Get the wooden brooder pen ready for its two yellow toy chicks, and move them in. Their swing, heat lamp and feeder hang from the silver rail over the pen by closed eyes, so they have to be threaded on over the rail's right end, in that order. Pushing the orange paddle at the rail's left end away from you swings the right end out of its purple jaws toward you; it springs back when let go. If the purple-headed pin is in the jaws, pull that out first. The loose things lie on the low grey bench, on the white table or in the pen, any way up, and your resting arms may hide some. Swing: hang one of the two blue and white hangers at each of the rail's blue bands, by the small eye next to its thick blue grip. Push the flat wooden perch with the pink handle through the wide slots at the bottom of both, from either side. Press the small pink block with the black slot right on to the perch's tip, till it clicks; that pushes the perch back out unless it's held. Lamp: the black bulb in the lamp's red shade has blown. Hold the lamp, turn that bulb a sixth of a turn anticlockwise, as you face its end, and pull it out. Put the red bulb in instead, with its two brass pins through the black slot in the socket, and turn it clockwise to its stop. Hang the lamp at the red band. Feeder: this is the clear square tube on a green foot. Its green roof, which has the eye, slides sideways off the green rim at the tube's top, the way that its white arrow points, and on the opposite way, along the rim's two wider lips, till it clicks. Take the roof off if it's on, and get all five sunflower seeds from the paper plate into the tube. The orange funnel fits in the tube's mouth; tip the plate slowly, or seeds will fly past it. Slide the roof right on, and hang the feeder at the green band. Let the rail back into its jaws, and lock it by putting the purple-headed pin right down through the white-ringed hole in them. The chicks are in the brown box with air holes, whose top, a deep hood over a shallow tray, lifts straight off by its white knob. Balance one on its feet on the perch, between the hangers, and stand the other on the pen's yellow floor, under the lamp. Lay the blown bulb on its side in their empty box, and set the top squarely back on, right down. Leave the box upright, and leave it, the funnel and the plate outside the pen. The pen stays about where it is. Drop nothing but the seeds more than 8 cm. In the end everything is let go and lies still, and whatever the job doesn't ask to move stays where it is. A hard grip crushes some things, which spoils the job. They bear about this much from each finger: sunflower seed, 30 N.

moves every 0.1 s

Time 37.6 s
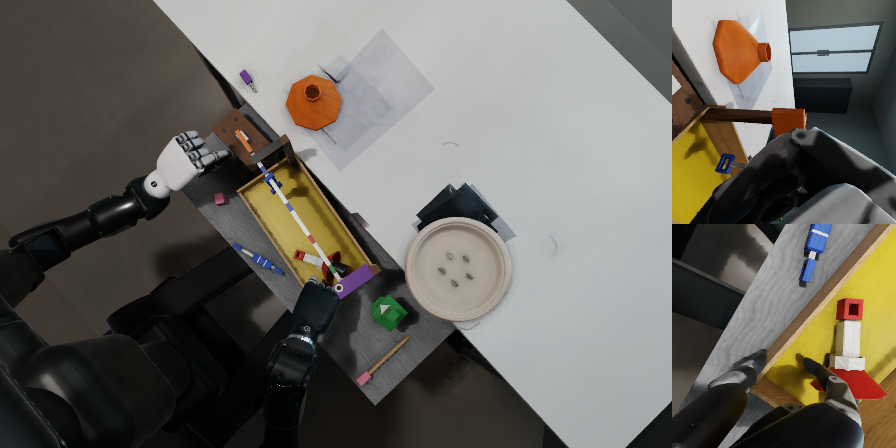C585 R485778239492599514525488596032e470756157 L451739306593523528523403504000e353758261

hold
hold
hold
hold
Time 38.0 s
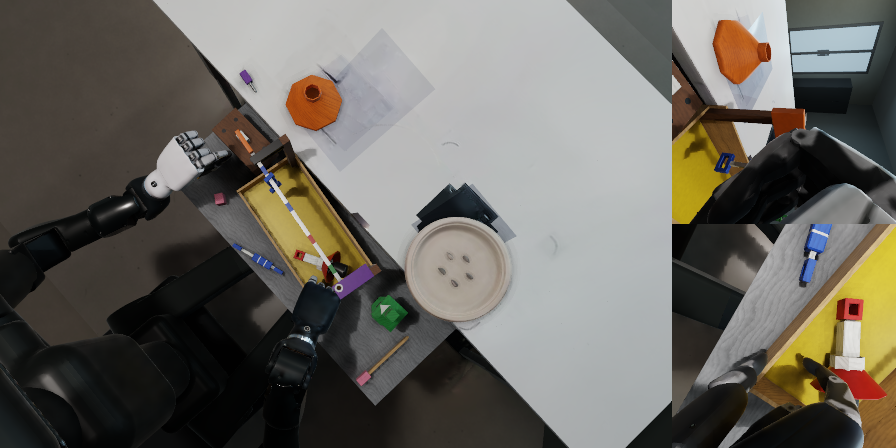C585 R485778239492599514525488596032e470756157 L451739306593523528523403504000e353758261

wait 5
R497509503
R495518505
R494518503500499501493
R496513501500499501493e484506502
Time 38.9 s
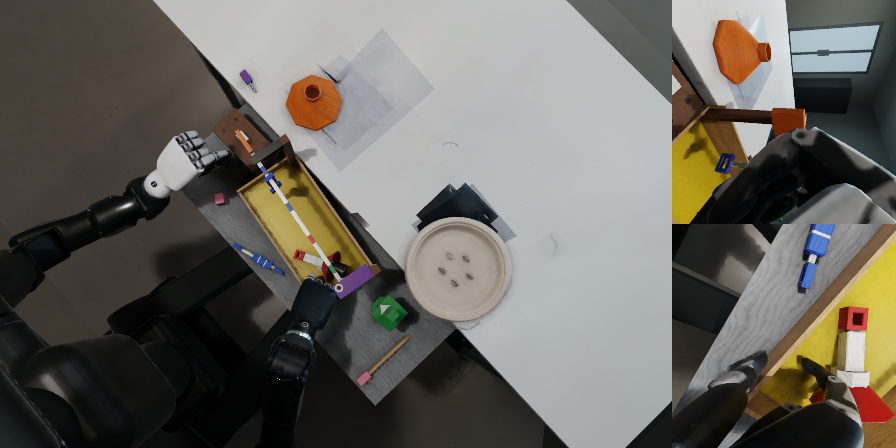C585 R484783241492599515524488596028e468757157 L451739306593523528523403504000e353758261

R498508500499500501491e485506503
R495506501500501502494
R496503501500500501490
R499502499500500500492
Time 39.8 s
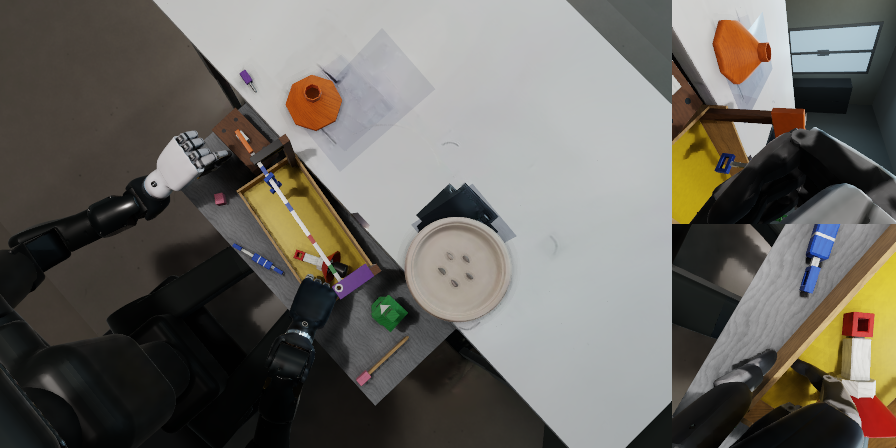C585 R484785241491598515524488596008e464759157 L451739306593523528523403504000e353758261

R504499499499500499491
R506499498500498500500
R510500497499497500500
R513501495499497500500
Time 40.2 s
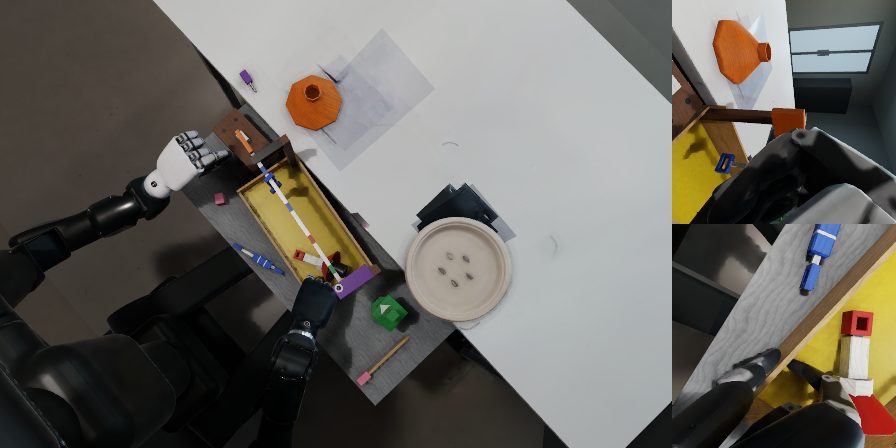C585 R484785241490598515521487597004e466758157 L451739306593523528523403504000e353758261

R517500495499497499500
R520500494499498499500
R523501493499499498500
R525501493499499497500
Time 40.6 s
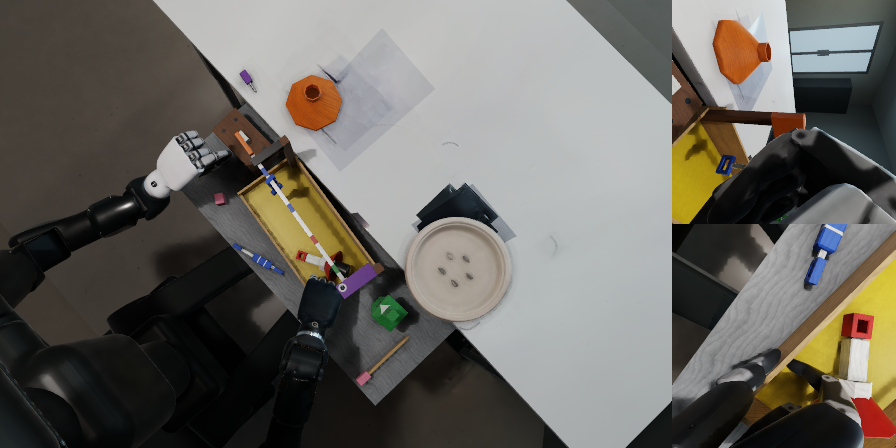C585 R486785241487598515514487598004e470756156 L451739306593523528523403504000e353758261

R525501492498499497500
R526500492498500498500
R527500492498500498500
R523500493498501497500
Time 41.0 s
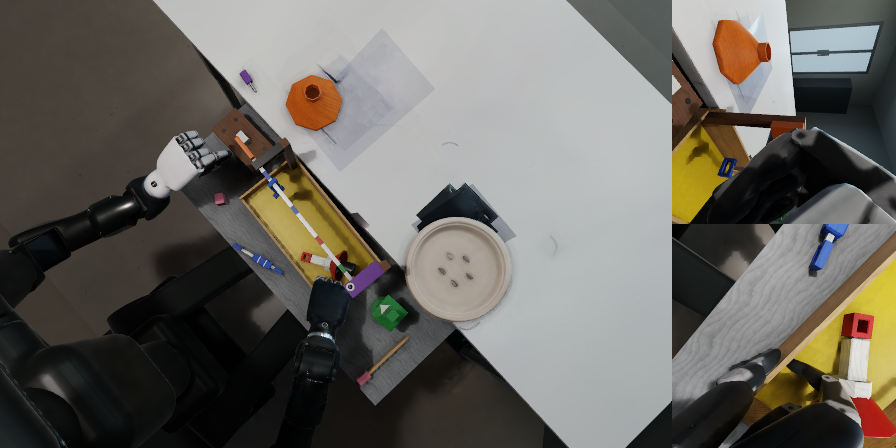C585 R490785240486598514509487599004e473754155 L451739306593523528523403504000e353758261

R519500493498503497500
R516500494499503498500
R515500494499503498500
R514500494499503498500
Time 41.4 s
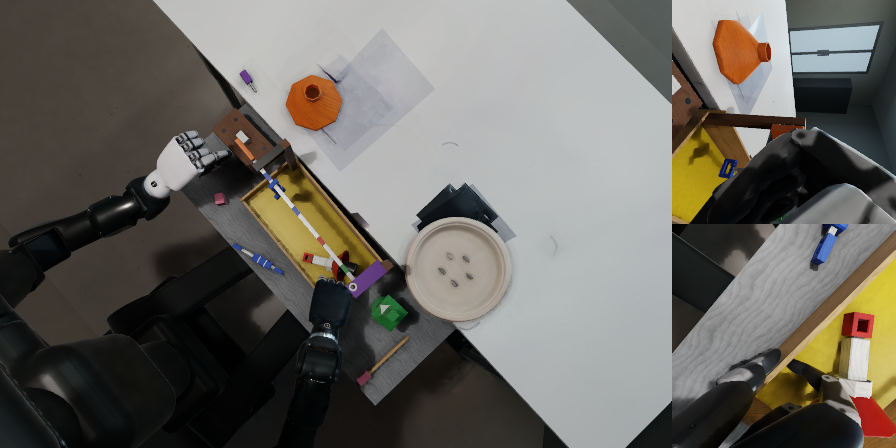C585 R491785240487598514509487599004e474754155 L451739306593523528523403504000e353758261

R514500494499504498500
R514500494499504498500
R514500495499504498500
R512500496499503498500
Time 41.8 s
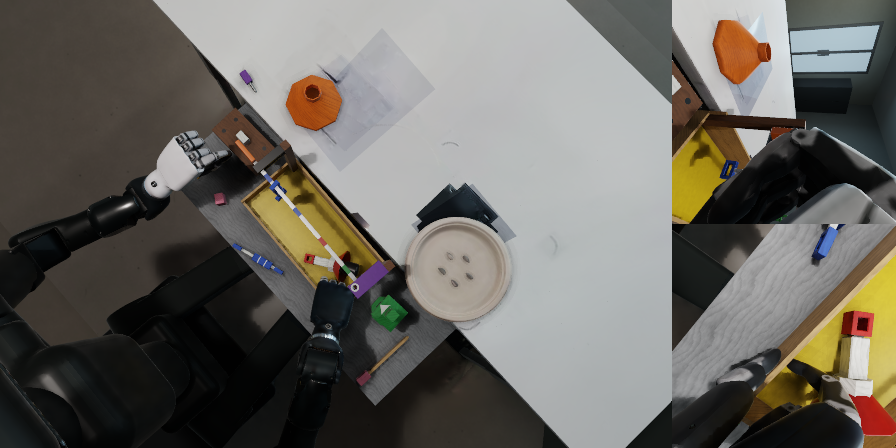C585 R492785239487598514510487599004e475754155 L451739306593523528523403504000e353758261

R510500496499503498500
R509500496499502498500
R508500497
R507500498
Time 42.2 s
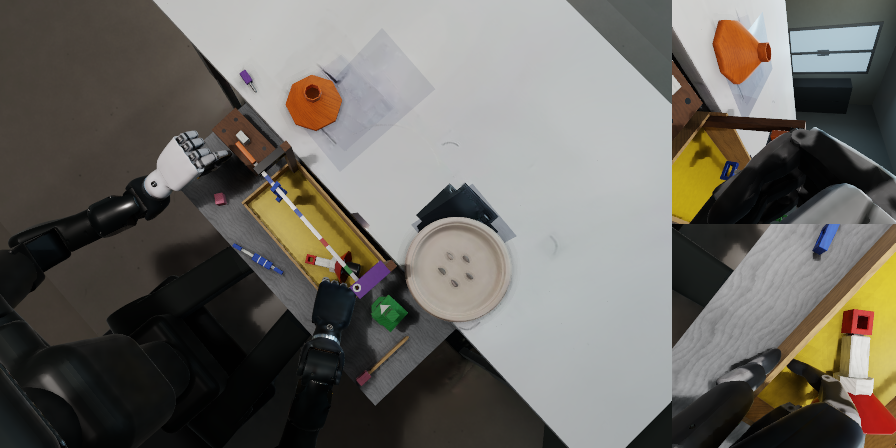C585 R493785239488598514510487599004e475754154 L451739306593523528523403504000e353758261

R506500498
R505500498
R505500498
R505500498
R505500498
R504500498
R504500498
R504500498
R504500498
R504500498
R504500498
R504500499
R507500498500502500514
R510500498500502500506
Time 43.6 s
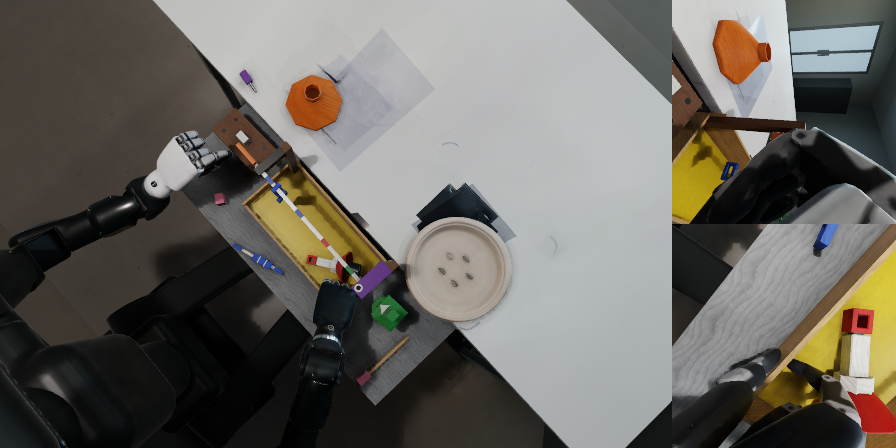C585 R494785238489598513511488599005e475753154 L451739306593523528523403504000e353758261

R506500499499501500508
R498499503500499500512
R493495505501499500516
R490493505501499500513
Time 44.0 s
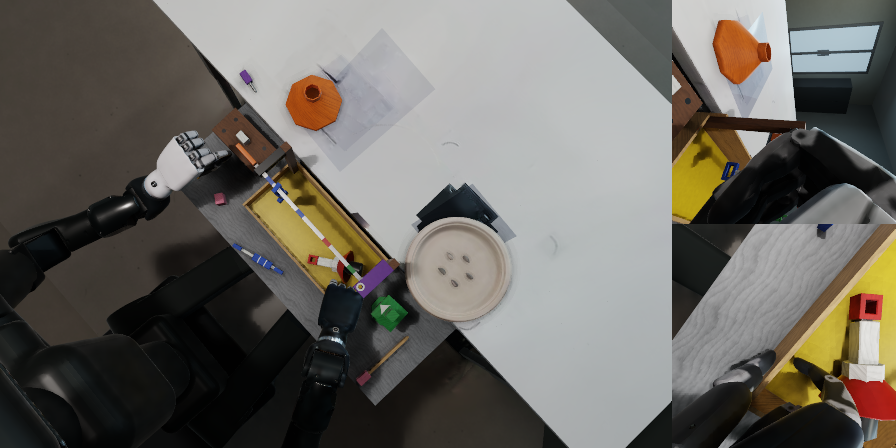C585 R497785237490599512514489598017e476753154 L451739306593523528523403504000e353758261

R483484506501499501507
R476476507502498503500
R461476521504499507511
R449481533506501511511e483507528
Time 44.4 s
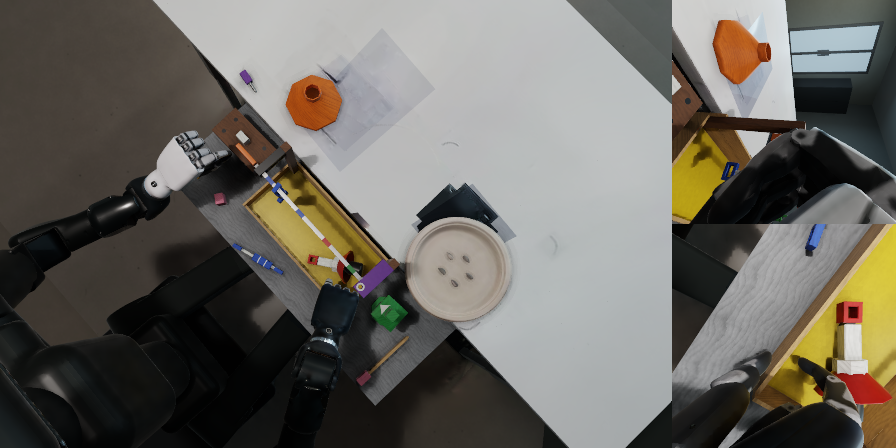C585 R491778239488598513519489598025e474754157 L451739306593523528523403504000e353758261

R436491540506501514512e470512533
R433498538505502514509
R433507532503501514505
R435513526502500513500
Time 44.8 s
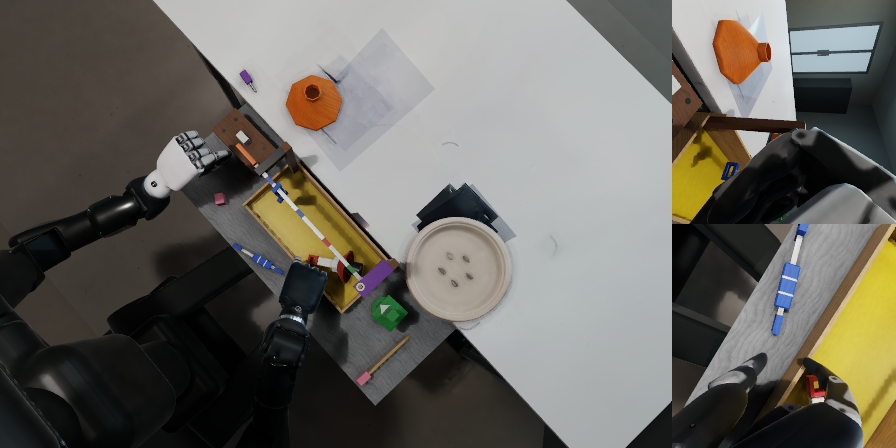C585 R474779250476595518527489596033e463758166 L451739306593523528523403504000e353758261

R450512517501500510500e453511517
R461507513502499508500e459508513
R469501510502497506500
R477498507502496504500
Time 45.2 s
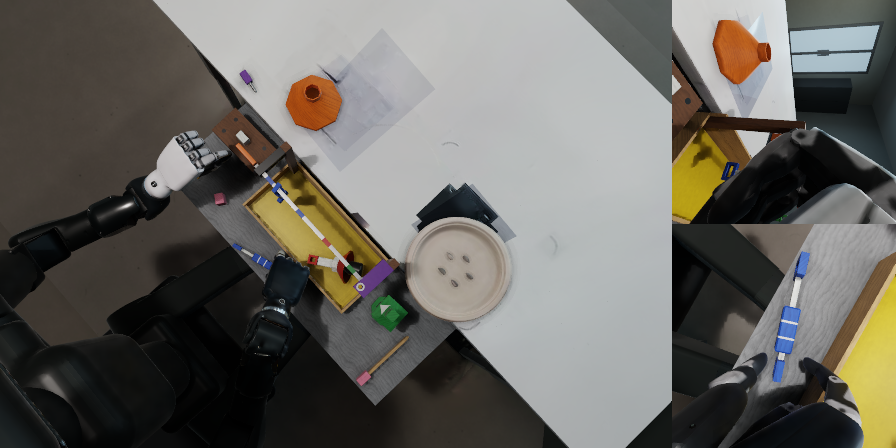C585 R465783253470594519531491595033e452761170 L451739306593523528523403504000e353758261

R485496506502497502500
R487496505502497502500
R487496506502497502500
R487496506502497502500
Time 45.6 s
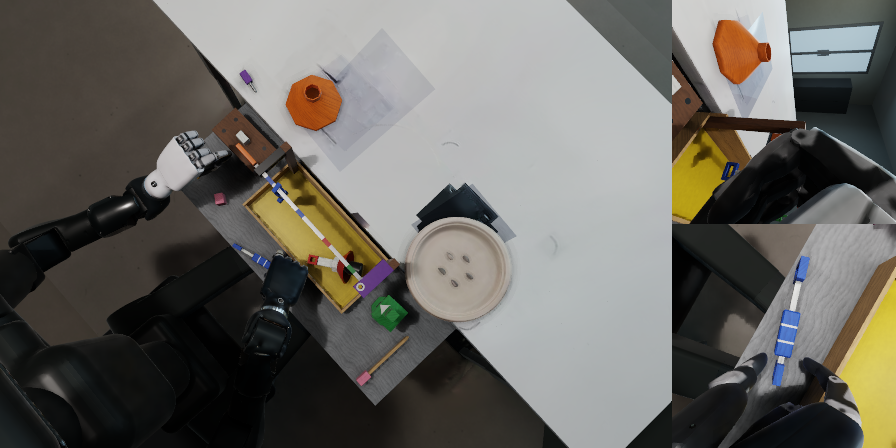C585 R464783253470593519530491595033e451761170 L451739306593523528523403504000e353758261

R490497504501497501500
R493498502
R497499501
hold
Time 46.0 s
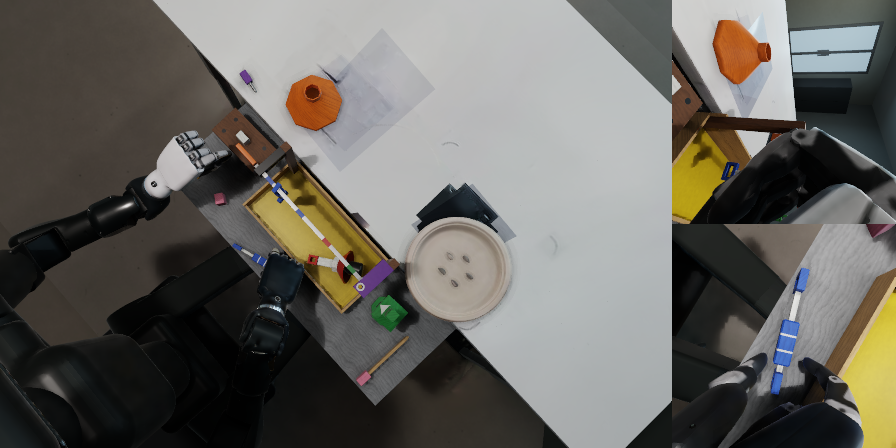C585 R462782254469593519529490595033e451761170 L451739306593523528523403504000e353758261

hold
hold
R497507502
R494514503
R493516503
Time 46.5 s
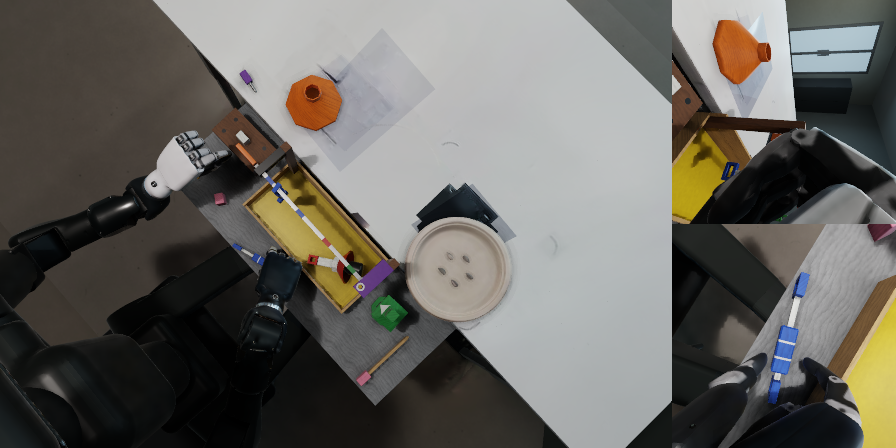C585 R461785255469593519528490596033e450761170 L451739306593523528523403504000e353758261

R495514501
R498510501
R499508500e491501501
R500504500500500500489e492501501
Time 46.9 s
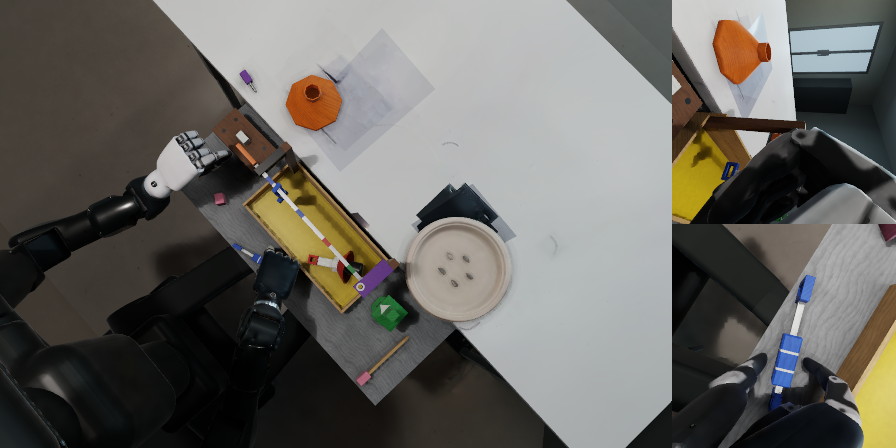C585 R459788255468593519527490596032e448761170 L451739306593523528523403504000e353758261

R499502500500501500489
R500501500500501500495
R501501500
R502501500
R502501500
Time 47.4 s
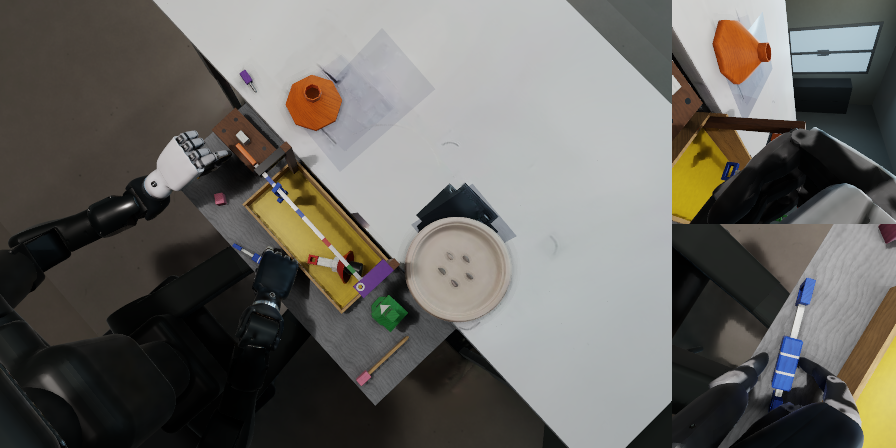C585 R459788256468593519527490596027e446761171 L451739306593523528523403504000e353758261

R502501500500500500476
R501501500500500500476
R501501500500500499489
R501501500500500500489
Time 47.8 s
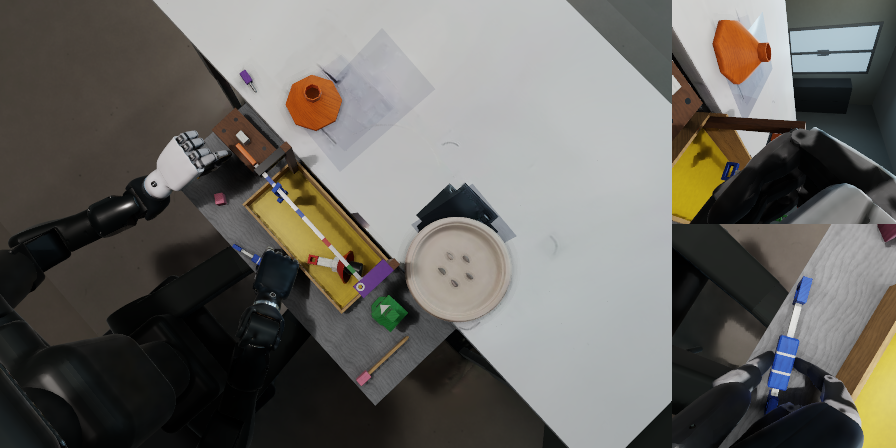C585 R459788256468593519527490596016e446761171 L451739306593523528523403504000e353758261

R501500499500500500489
R500500500
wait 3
R500489500 L505500496
R500477500 L510500492
R508469494500499494490 L513501495
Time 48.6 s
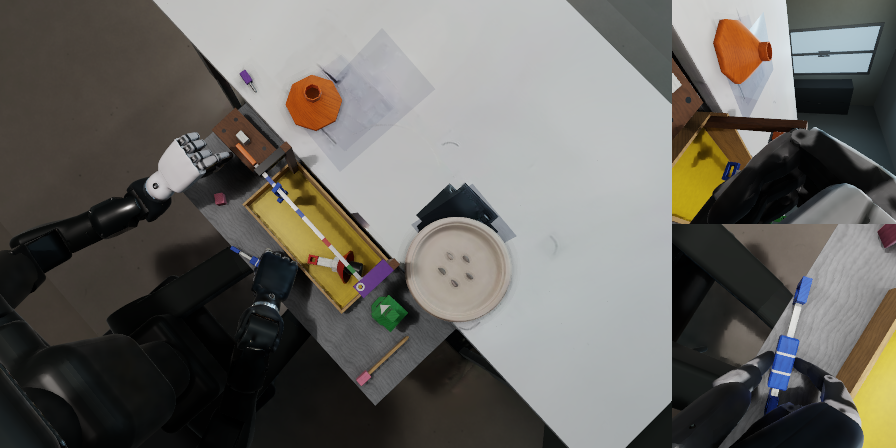C585 R459784254468593517527491596015e448761171 L452740305593523528523403503000e354758261

R516467489501497488490 L514502499
R528469477501494481490 L511499503
R537472468500492475490 L508499504e510503498
R543474462499491472490 L505499503e508502497
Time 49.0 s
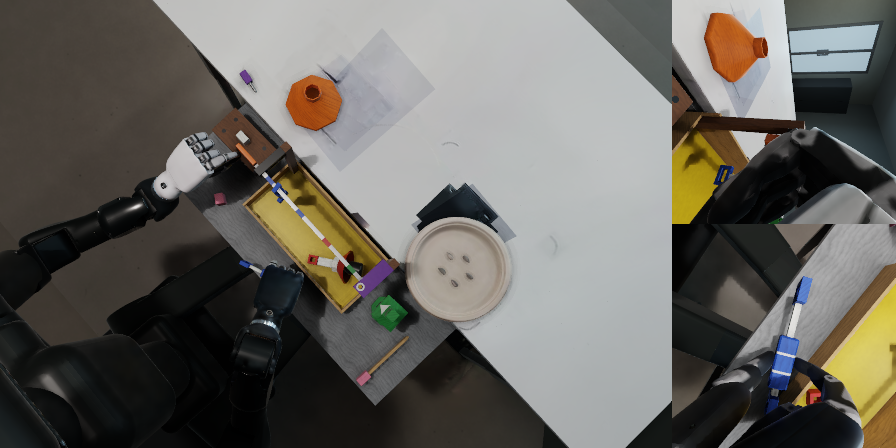C585 R468772246491598517514485598015e456760166 L455739306593523528523403503000e357759261

R543475461499491472490 L504500502
R542476463499492473490 L503500501
R539477465499493474490 L503500502
R537478465498493474490 L503500502
